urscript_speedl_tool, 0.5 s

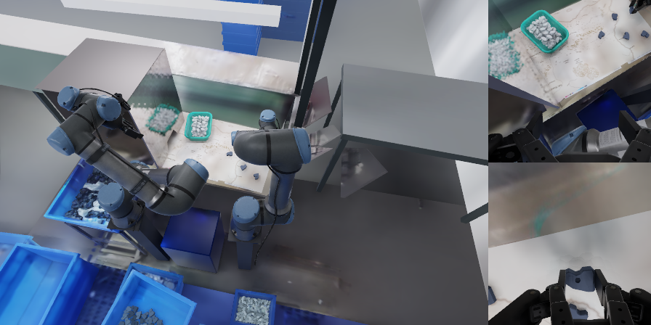R 115 1204 887, 0 100 0, -51 0 -86, 35. L -461 835 734, 33 89 32, 71 -1 -70, 87. Camera 1250, 0 83 56, 100 0 0

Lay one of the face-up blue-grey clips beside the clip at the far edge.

speedl(in_tool([-0.132, -0.230, 0.013, 0.01, 0.00, -0.39]), a=5) # right
rq_move(255) # right
speedl(in_tool([0.000, 0.000, 0.000, 0.00, 0.00, 0.00]), a=5) # left
rq_move(0) # left
